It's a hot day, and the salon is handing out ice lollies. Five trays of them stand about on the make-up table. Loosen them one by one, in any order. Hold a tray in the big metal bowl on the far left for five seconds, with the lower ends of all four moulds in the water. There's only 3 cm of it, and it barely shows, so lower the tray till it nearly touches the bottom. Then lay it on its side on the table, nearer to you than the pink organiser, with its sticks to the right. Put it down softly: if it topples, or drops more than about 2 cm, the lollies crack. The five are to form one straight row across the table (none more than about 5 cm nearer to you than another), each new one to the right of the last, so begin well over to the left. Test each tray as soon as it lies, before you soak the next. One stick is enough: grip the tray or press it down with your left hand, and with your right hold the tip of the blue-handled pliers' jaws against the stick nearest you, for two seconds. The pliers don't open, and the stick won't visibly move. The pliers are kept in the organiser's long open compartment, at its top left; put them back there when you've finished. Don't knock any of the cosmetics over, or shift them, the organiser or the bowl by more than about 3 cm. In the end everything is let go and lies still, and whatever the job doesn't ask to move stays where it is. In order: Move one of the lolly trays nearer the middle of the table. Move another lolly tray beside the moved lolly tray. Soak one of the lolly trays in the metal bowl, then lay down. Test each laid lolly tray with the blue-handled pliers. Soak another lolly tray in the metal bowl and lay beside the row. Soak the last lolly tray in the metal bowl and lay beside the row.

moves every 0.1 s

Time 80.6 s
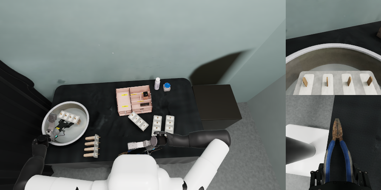C562 R486784287449585491484501599065e594697286 L355792351526557578595500468062e366704244

hold
hold
L500486500
L500472499
L503457497498503502490
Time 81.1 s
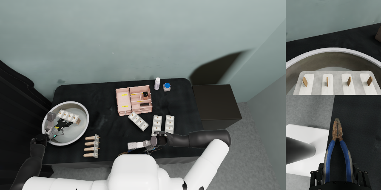C562 R486784287449585491484501599065e594697286 L356785350527559576595500467062e366699241

L508452495495506503490
L515450493493510504490
L519453490491513505490
L524461487490514505490
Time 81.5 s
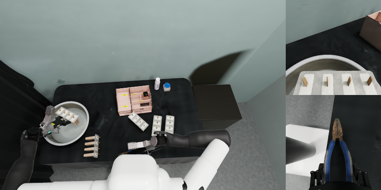C562 R486784287449585491484501599065e594697286 L362768345534570563588500453062e365689235

L527468486491513506490
L530479485492512506490
L531486484492512506490
L523492487494509504490
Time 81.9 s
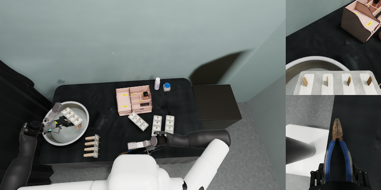C562 R486784287449585491484501599065e594697286 L374761339537580547579500438062e365685232

L523494488495508504490
L526498483494510506490
L528498485495510505490
L527498485494509505490
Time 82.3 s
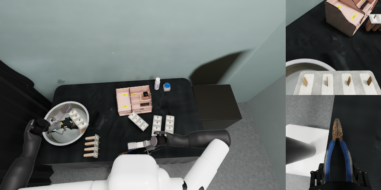C562 R486784287449585491484501599065e594697286 L384760332536586536570500428062e365684231

L529499482494510506490
L528499485495509506490
L527500484495509506490
L530501483495510507490
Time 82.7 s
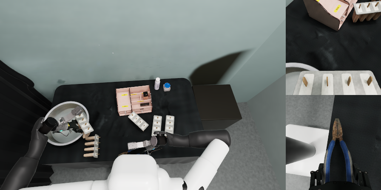C562 R486784287449585491484501599065e594697286 L394760325532592524560501420062e365685231

L528501484495510506490
L528503485495510506490
L529507484496510508490
L528507485496509506490
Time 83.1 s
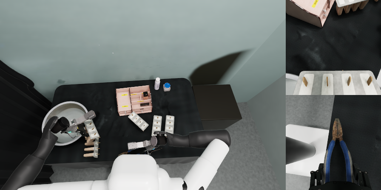C562 R486784287449585491484501599065e594697286 L405762319525596514548500412062e365687234

L526509485496510506490
L527512485496511508490
L526511486497510506490
L525515487497509506490
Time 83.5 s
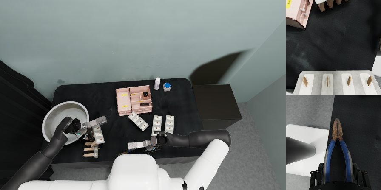C562 R486784287449585491484501599065e594697286 L414766313516599507535501406062e365692240

L524520485496510509490
L525519485496510507490
L524519486498510506490
L523522485498510508490
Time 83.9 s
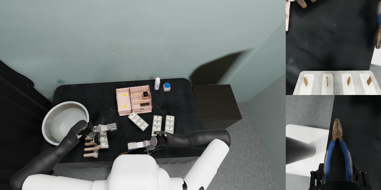C562 R486784287449585491484501599065e594697286 L423774308504600503522502402062e366698248

L524520484497509507490
L524521485498509507490
L523523486498510508490
L522521485497510507490e511502531
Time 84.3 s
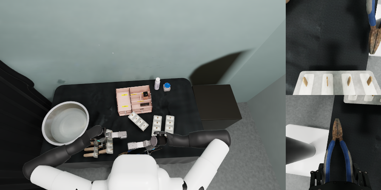C562 R486784287449585491484501599065e594697286 L430782303494600500511501401062e370704257

L512520491499507505490e508500522
L505519495500504503490
L502518494499502502490
L502514495
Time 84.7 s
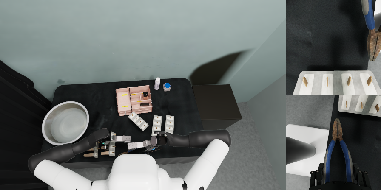C562 R486784287449585491484501599065e594697286 L434790301489599500503501400062e373705264

L500512496e502496507
L498511498e502493506
L495508500
L497507500
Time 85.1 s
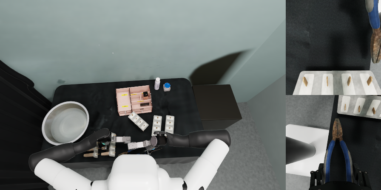C562 R486784287449585491484501599065e594697286 L434793301489599500503501400062e373704265

L498508498
L498509497
L498509497
L499505497e501497504
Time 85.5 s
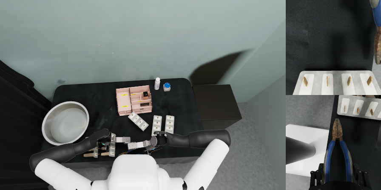C562 R486784287449585491484501599065e594697286 L433796300489599500503500400062e373705265

L500502497e501496505
hold
hold
hold
hold
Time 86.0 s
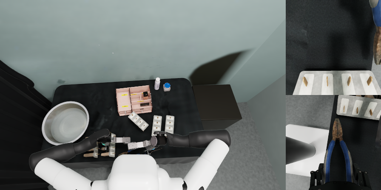C562 R486784287449585491484501599065e594697286 L433796300489599500503500400062e373704266

hold
L500503500
L500505500
L501507499
